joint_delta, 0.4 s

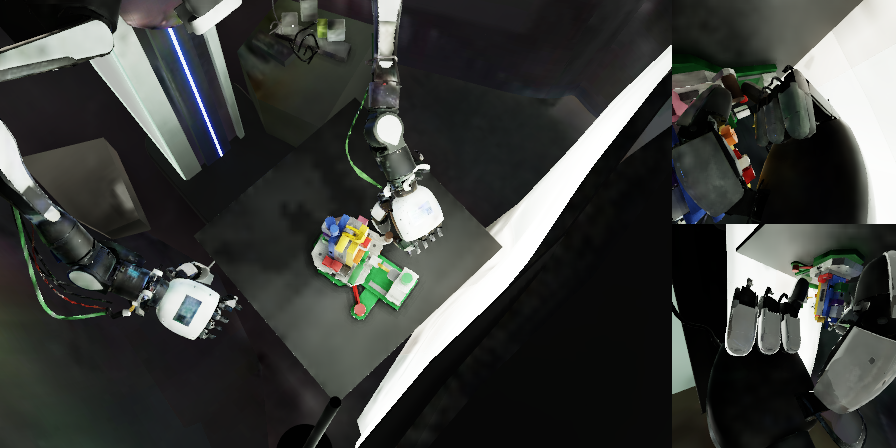R joints -61 -32 60 -6 40 -15, 400 -299 126, -6 79 -61, -100 -8 -1, 55, tips 35 114 71, 39 35 78, 22 74 5, 36 74 -9, 47 74 -25. L joints 20 -84 83 73 28 -33, 549 29 57, -5 -72 -69, 99 4 -11, 13, tips 43 -92 73, 42 -50 75, 28 -73 16, 41 -70 3, 56 -67 -11. Camera 691 -271 1244, -19 19 -96, 70 71 0

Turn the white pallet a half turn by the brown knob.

R500500500500500500505t500499500i500501500 L498491518489482517487t500499500i500500500
